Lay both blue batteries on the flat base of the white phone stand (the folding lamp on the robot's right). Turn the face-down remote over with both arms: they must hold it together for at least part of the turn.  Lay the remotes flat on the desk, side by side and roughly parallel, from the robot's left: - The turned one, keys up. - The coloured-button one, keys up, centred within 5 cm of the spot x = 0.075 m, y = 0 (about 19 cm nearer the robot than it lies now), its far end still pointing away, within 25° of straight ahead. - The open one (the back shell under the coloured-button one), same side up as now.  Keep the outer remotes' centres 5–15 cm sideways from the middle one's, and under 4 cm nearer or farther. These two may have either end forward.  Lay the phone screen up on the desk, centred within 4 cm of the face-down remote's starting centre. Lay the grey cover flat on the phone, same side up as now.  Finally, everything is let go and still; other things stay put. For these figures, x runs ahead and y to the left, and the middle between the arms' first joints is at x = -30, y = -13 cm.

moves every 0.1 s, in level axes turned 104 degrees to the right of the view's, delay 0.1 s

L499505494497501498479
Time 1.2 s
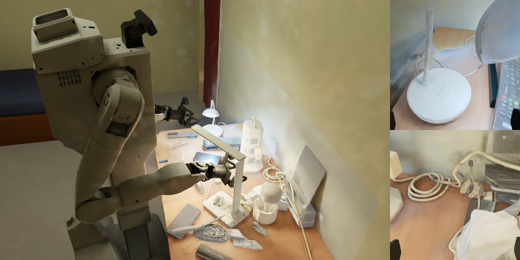C555 R563708477445535576581499559089e650699344 L465708402446535577582499558089e562697276

L499507489494503496479
L496515477488506494490
L494520468483508492500
L493523463481508491500
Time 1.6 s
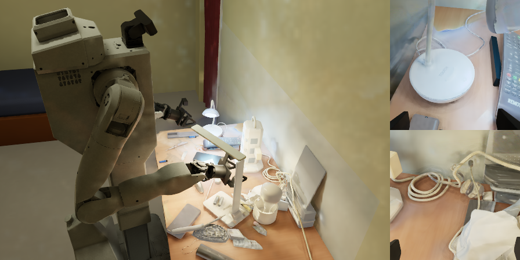C555 R563708477445535576581499559089e650699344 L464714396454548574585500553067e557696272

L493523463481508491500
L494523464481509491500
L494523465481509491500
L494518473486507493500
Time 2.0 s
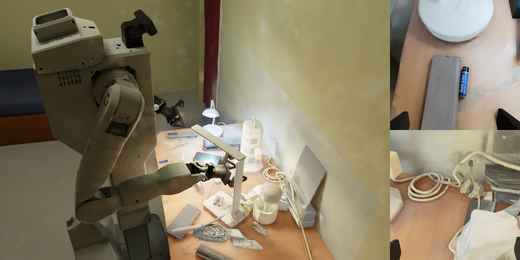C555 R563708477445535576581499559089e650699344 L462724381470573562590501543067e542692260

L495512482490505495500e437471464
L500505492495503497500e452476472
L500503495496502499500e467483481
L501502497e483491491
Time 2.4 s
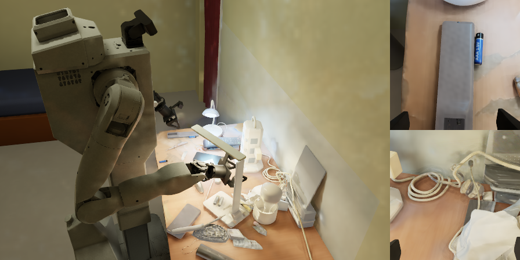C555 R563708477445535576581499559089e650699344 L460728374477581554592500539067e527687252

Le498498498
L504501501e505502502
L504501501e506503502
L503500501
